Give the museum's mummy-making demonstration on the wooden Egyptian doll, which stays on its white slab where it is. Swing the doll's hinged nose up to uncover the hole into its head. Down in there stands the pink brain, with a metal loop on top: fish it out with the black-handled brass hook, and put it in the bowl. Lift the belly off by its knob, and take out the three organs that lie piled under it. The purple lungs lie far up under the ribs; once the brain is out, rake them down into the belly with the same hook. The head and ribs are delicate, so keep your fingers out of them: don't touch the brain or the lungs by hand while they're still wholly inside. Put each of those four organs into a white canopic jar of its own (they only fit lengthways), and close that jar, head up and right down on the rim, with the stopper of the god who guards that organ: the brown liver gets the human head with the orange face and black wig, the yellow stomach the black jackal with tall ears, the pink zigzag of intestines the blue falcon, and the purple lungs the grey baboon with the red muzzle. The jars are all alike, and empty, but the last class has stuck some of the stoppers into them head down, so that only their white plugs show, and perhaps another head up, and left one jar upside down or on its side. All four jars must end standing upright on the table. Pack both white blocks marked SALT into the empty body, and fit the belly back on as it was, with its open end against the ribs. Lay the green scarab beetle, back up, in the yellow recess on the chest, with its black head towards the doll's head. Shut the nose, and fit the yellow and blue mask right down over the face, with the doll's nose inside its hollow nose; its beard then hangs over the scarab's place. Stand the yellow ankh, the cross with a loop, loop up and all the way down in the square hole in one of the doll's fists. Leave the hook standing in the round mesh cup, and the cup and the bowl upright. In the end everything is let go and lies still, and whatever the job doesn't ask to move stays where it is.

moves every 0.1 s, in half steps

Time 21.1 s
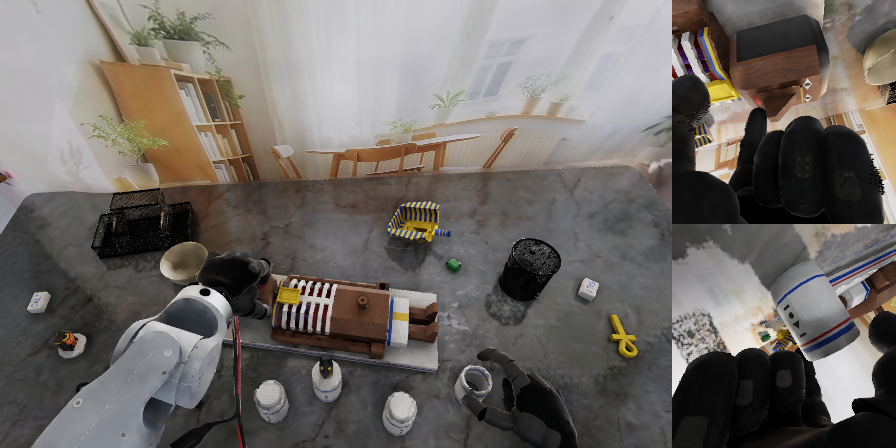C549 R555664308418532547450500413061e610580250 L464649340541591508481500598043e410614228

L490502501
L491502499
L491502499
L493502500
L493502500
L493502500
L493502500
L493502500
R500478500 L490494501
R500458500 L489488502
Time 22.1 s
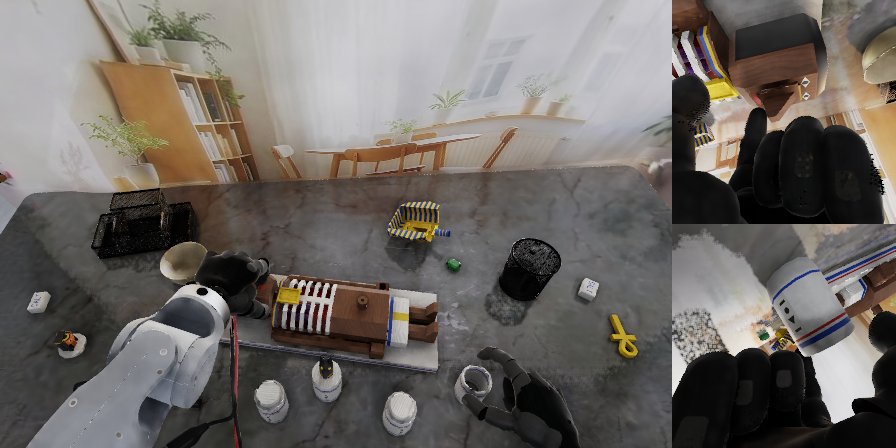C549 R555662308418532547451500413061e611579249 L463648340542591508482500598043e410614228

R502446501 L483482504
R502446501e528462463 L478476505
R494446506498498499500e525464461 L472476506
R491448511498498496500 L470478507
R467466526496494491495 L468484506
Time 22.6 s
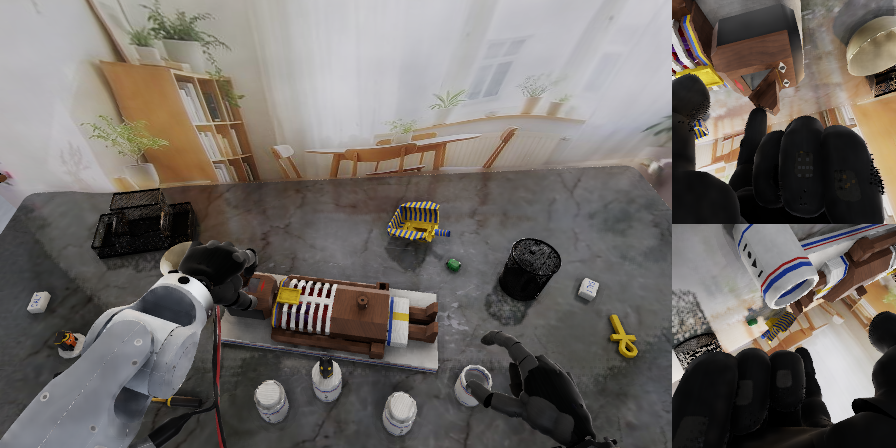C549 R553649309418536544453500412061e617570243 L458642341541591508481500598043e407613228

R448482540495490485495 L471490505
R460488534498492492500 L483496501
R460488534498492492500 L483498501
R450494537495490485500 L480498501
R456486531498492492500 L485500502
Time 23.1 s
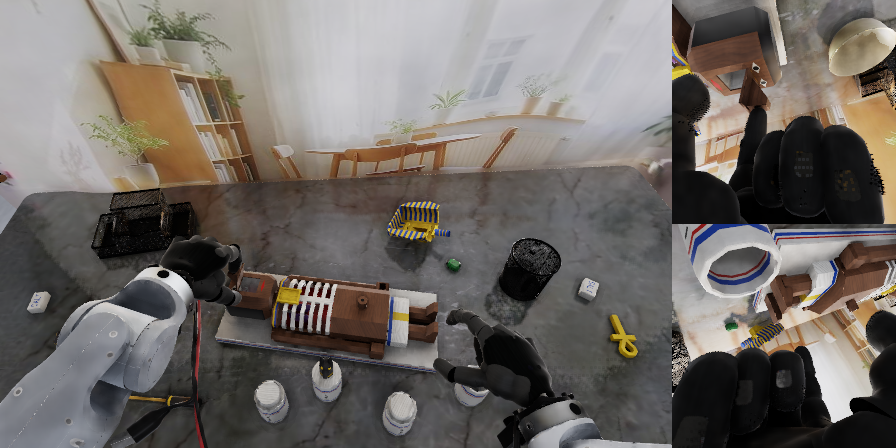C549 R541648317419547536460502408059e615570247 L452641342541591508481500598043e404611228

R458488532496492491491 L485502502
R450494537494490484491 L480504501
R458486532499492490500 L483504501
R455486533499490490496 L485508502
R447496538495488485495 L482512503
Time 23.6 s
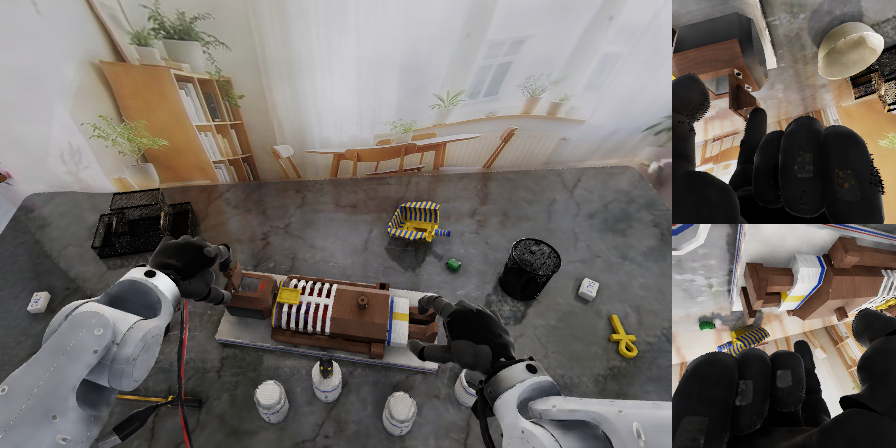C549 R531648325423558527468501405046e613571254 L447642343541591508481500598043e402610227

R458488532498492492500 L486510500
R460488534499492490500 L493492500
R450494537494490484500 L497476501
R456488531498490489500e482506529 L499476502
R461486532501492491495e481506526 L519482500
